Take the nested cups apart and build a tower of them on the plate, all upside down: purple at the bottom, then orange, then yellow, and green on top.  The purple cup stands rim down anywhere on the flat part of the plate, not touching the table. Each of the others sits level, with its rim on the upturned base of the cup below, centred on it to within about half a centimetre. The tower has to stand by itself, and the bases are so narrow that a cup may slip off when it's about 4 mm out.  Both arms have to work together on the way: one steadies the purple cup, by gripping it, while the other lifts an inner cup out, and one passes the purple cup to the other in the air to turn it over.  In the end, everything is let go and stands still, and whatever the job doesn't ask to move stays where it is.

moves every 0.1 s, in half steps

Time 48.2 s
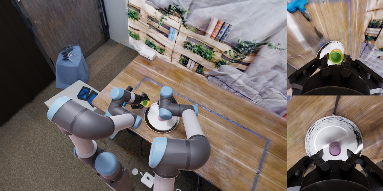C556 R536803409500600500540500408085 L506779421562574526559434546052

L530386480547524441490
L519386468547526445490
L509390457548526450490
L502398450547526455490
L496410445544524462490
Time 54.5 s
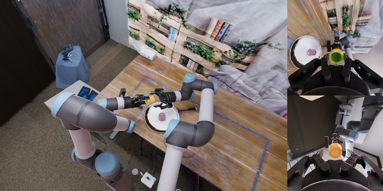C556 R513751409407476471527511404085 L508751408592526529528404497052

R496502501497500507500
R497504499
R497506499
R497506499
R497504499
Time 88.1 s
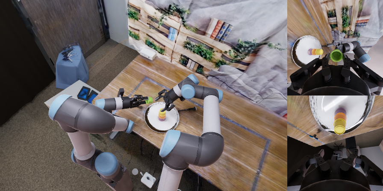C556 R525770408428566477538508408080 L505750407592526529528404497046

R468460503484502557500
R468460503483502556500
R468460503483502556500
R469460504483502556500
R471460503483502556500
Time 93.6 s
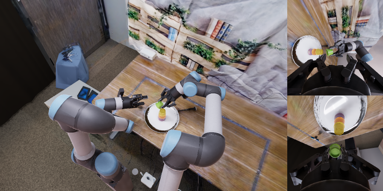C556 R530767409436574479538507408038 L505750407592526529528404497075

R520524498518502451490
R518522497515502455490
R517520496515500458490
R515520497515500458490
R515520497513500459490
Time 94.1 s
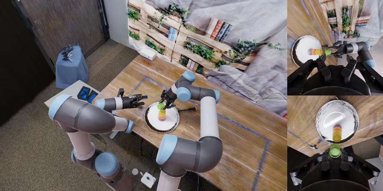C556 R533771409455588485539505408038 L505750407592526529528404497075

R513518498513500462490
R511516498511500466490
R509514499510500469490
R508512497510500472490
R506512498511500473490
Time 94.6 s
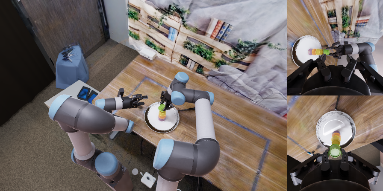C556 R534775409471595490540503409038 L505750407592526529528404497075

R506510498510500476490
R506508498509500477490
R504508499508500480490
R504504499506502484490
R502504499505502487490
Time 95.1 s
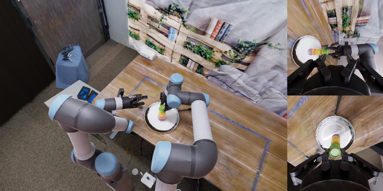C556 R535777409482598494541502409038 L505750407592526529528404497075

R502502499505502487490
R502502499505500487490
R502502499505500487490
R502504499505500487490
R502504499505500487490
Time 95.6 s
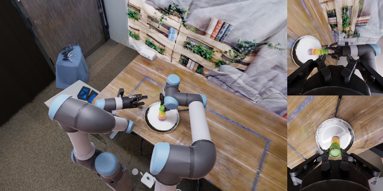C556 R535778409489599496540501409038 L505750407592526529528404497075

R502504499505500487490
R502502499505500487490
R502502499505500487490
R504502499505500487490
R502502499505500489490
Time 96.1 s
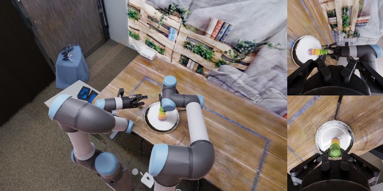C556 R535779409496600498541500409038 L505750407592526529528404497075

R502500499504500492490
R502500499504500492490
R502498499504500495490
hold
R502496499
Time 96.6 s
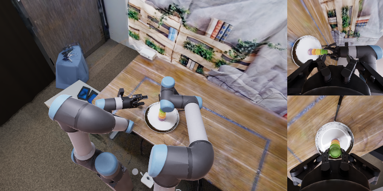C556 R536780409499600500541500409038 L505750407592526529528404497075

R500496500
R500496500
hold
hold
hold
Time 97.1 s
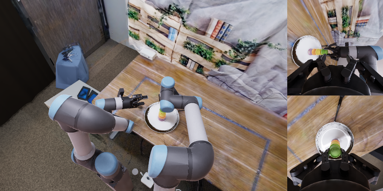C556 R536779409500600501541501409038 L505750407592526529528404497075

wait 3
R500502500
R500504500
R500506500
R500508500
R500510500
R500510500
R500510500
R500512500
R500512500
R500514500
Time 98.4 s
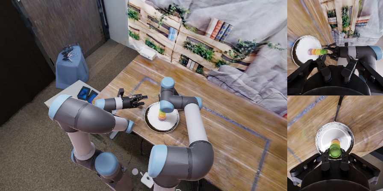C556 R536780409500600501541501409038 L505750407592526529528404497075

R500512500
R500508500
R500506500
R500504500
hold
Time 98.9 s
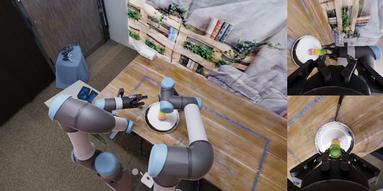C556 R536781409500600501541501409038 L505750407592526529528404497075

R500502500499500498526
R500502500500502500526
R500500500500502500526
R500500500500502500526
R500498500500500500521
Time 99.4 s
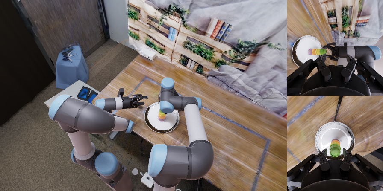C556 R536782409500600500540500408061 L505750407592526529528404497075

R500498500500500500506
hold
hold
R500488500500500500521
R500476500500500500521
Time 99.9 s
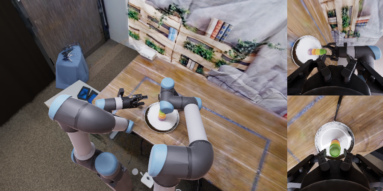C556 R536782409500600500540500408064 L505750407592526529528404497075

R500464500500500500521
R501456502500500500521
R501450502500500500507
R501448502
R501446502
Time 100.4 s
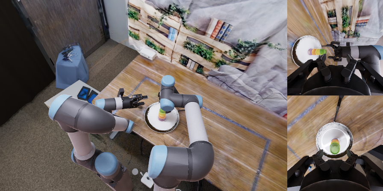C556 R536776409500600499540500408085 L505750407592526529528404497075

R501446502
R501458502
R501470502
R501480502
R501486502
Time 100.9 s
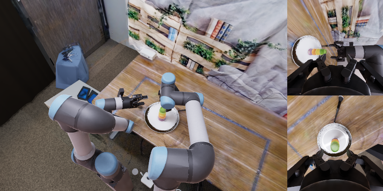C556 R536771409500600499540500408085 L505750407592526529528404497075

R500490500
R500494500
hold
hold
hold
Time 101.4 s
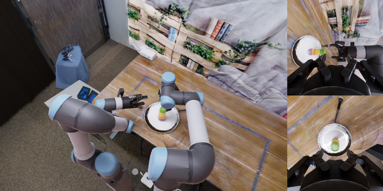C556 R536770409500600500540500408085 L505750407592526529528404497075

hold
hold
hold
hold
hold
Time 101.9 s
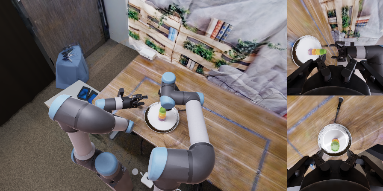C556 R536770409500600500540500408085 L505750407592526529528404497075

hold
hold
hold
hold
hold
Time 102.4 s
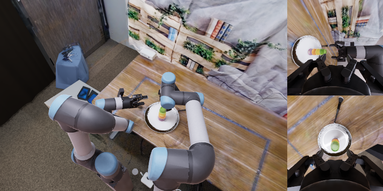C556 R536770409500600500540500408085 L505750407592526529528404497075

done
